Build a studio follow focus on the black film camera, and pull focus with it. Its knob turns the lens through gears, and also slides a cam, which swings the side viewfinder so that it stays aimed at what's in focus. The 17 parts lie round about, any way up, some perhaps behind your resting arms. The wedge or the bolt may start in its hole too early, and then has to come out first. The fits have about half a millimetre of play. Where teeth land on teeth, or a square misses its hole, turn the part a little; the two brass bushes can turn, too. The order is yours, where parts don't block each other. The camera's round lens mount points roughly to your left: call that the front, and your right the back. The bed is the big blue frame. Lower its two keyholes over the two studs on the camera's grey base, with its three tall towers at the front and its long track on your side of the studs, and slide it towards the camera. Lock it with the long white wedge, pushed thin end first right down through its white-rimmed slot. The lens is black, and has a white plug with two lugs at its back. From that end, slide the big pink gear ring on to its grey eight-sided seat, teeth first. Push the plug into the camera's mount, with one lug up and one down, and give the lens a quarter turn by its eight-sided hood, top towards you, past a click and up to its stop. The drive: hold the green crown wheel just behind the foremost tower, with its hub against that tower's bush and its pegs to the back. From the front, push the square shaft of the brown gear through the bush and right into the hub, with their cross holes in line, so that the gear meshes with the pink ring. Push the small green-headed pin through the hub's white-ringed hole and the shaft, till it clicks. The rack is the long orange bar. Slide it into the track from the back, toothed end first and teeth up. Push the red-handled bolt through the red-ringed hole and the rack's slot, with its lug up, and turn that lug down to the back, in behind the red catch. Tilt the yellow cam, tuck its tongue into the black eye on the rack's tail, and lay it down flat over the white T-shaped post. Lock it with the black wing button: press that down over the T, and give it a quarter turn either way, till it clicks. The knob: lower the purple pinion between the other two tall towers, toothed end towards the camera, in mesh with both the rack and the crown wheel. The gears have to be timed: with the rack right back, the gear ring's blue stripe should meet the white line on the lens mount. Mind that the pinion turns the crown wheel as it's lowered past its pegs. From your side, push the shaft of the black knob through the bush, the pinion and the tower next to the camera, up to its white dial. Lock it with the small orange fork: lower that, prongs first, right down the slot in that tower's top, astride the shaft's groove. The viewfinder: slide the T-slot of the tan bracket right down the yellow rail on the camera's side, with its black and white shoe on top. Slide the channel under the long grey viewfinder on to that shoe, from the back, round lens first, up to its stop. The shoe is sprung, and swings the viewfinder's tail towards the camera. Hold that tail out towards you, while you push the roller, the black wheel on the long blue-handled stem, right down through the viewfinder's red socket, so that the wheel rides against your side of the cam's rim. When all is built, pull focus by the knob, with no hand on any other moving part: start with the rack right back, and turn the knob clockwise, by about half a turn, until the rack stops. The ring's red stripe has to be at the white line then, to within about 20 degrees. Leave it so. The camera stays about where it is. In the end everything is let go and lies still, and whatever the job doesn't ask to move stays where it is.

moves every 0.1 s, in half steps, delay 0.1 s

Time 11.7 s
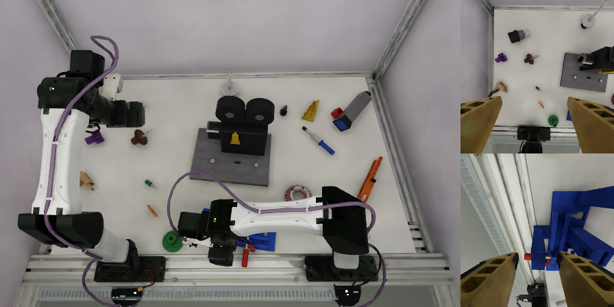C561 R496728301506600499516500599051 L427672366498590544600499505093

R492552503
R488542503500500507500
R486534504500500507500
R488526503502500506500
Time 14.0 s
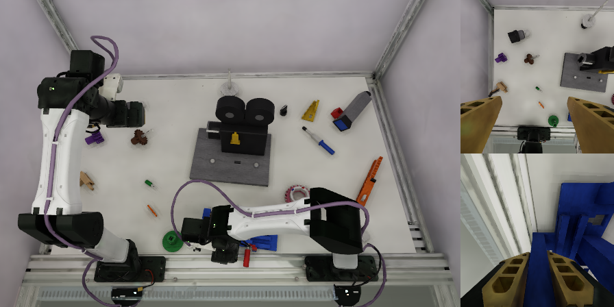C561 R498736300509600499515500599018 L427672366498590544600499505093

R497442502502502506490
R501450502
R506456501
R503458501
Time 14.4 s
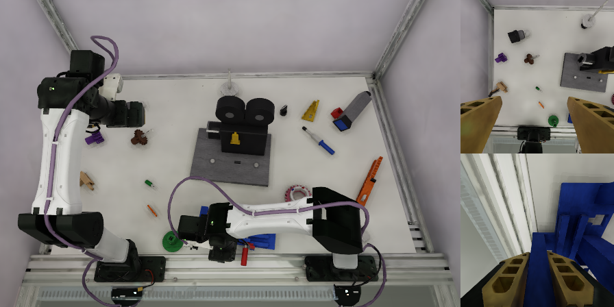C561 R497733300509600499515500599018 L427672366498590544600499505093

R501458502
R501458502
R501460502502500506490
R500468500
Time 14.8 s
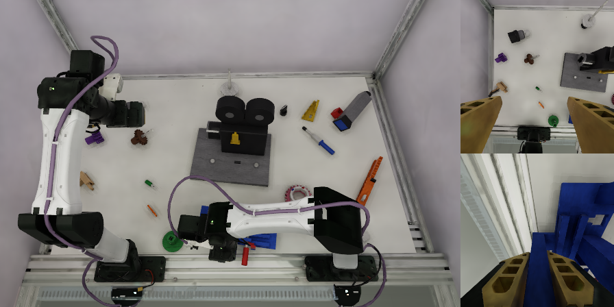C561 R497731300509600499515500599018 L427672366498590544600499505093

R500480500
R500494500
hold
hold
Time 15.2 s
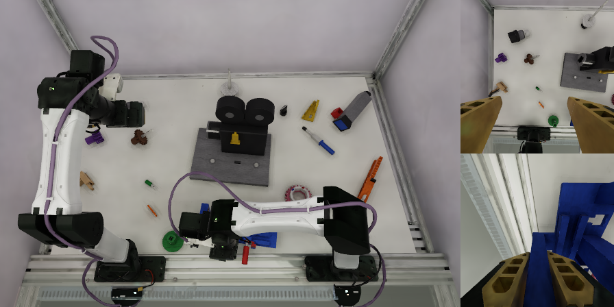C561 R497727300507600499515500599018 L427672366498590544600499505093

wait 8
R499500524499492498490
R499498546499484498490
R498496570499484498490
R499498587499488496490
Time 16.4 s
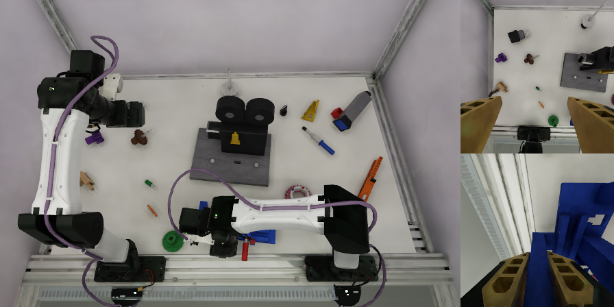C561 R496726304505600499512500599018 L427672366498590544600499505093

R501504590500490493490
R505512559498490489490
R507514558498492489490
R506510565496492491490
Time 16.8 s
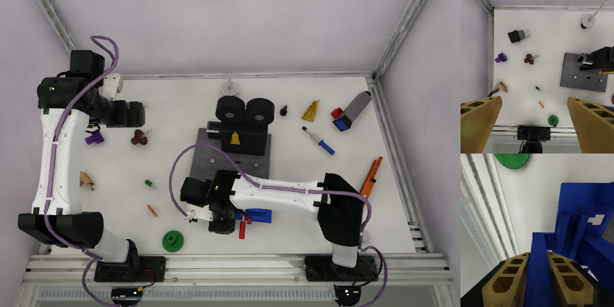C561 R495724318503600500511499599018 L427672366498590544600499505093

R503508582496494491490
R505510563497494492490
R508512559496494491490
R509512561495492489490
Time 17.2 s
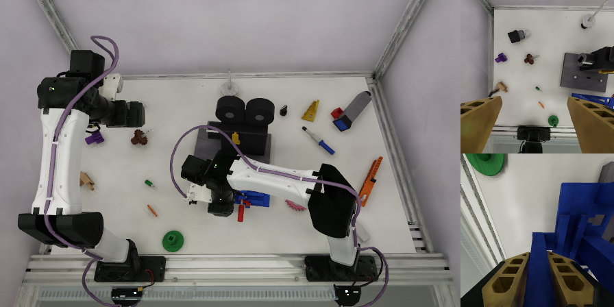C561 R495723330503600501511499599018 L427672366498590544600499505093

R502510577495494489490
R499512591497498492490
R500514588498500494490
R496514581498498497490
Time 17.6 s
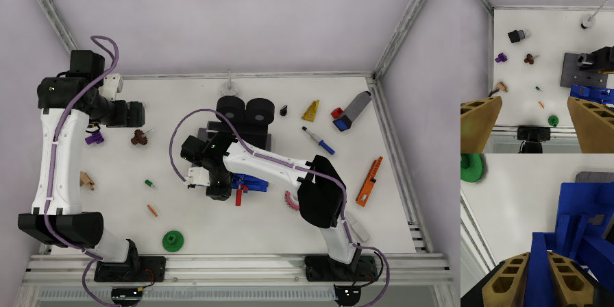C561 R493721342503600501510499599018 L427672366498590544600499505093

R497518554
R497532540498498497490
R498546530498500497490
R502554518497500495490
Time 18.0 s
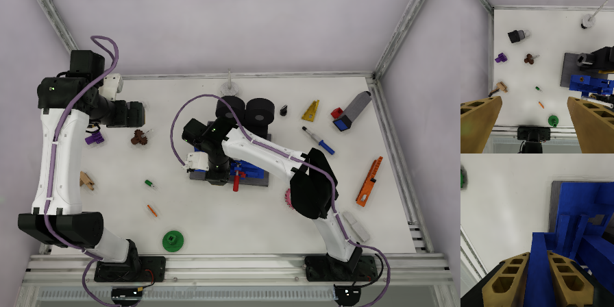C561 R491721352501600502511497599018 L427672366498590544600499505093

R504556509496500493490
R507548507496500493490
R508544505496500493490
R506542506496500493490 L509490506509490503500
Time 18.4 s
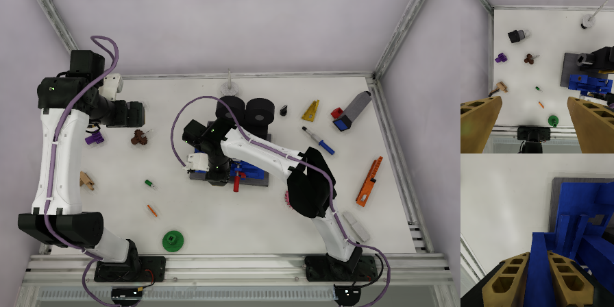C561 R492723352502600502511498599018 L427672366498590544600499505093

R506542506496500493490 L518480512519478507500
R506540506496500493490 L542462509529482508494
R506540506496500493490 L553448501537484505494
R505534504497500495490 L553442497539488505500
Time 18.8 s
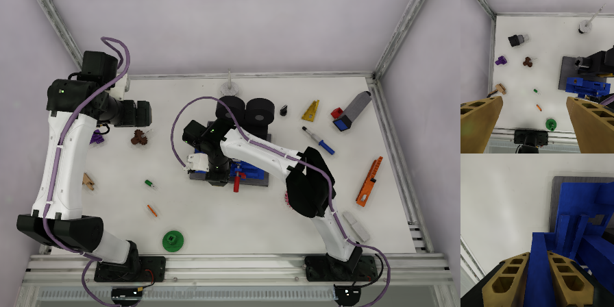C561 R492725353503600501511499599018 L433670367496587550600501507089

R504520502 L552444492539490501495
R501506502 L555446493538492499495
L559450492537492498500
L538462499528490499500
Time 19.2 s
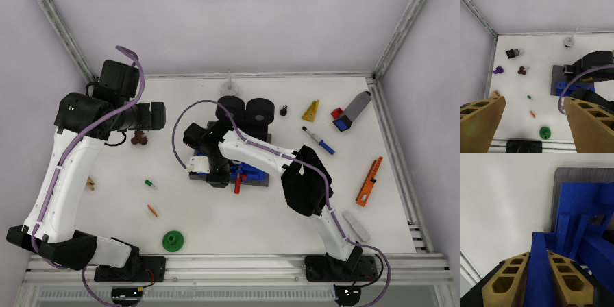C561 R492729353505600500511500599018 L444663364497577564600501503083

L536462493527492494500
L541460486530494490500
L557454475533498488500
L541458483528496489500
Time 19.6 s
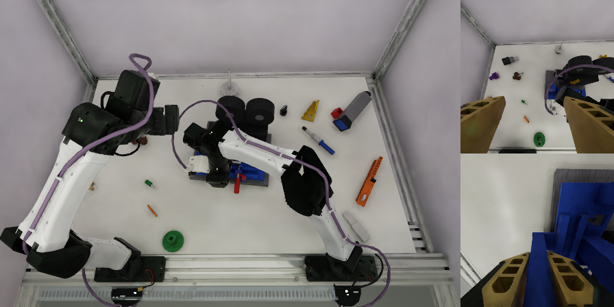C561 R492729353505600500511499599018 L454659361501569572600499500083

L535456484529494486500
L538456478530494483500
L552452466530498480500
L552446459531500475500
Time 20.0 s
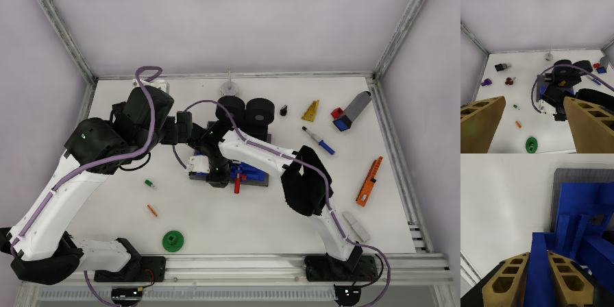C561 R492729353505600500511499599018 L463654356509560579600494493083

L544446457531500470500
L536452460526498471500
L537464457521500474500
L543478456516502477500
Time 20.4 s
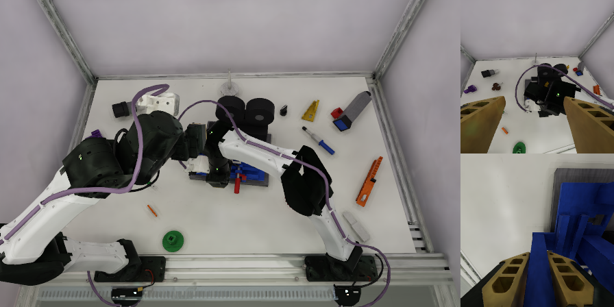C561 R492729353505600500511499599018 L473649347522549584597485484083

L546492453512506482500
L539516458505500485500
L529534464500492488500
L523546469495488489500
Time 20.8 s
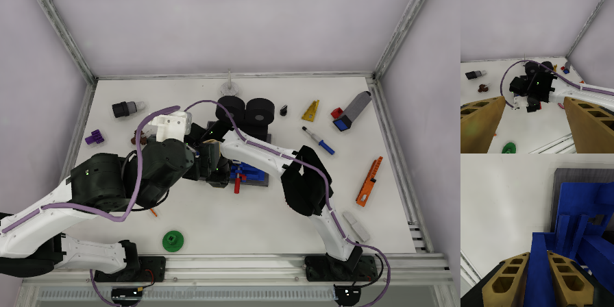C561 R492729353505600500511499599018 L481651338532546583595480475083

L518558476496482493500
L515570483497478499500
L514574489498476504500
L523580495502476511500
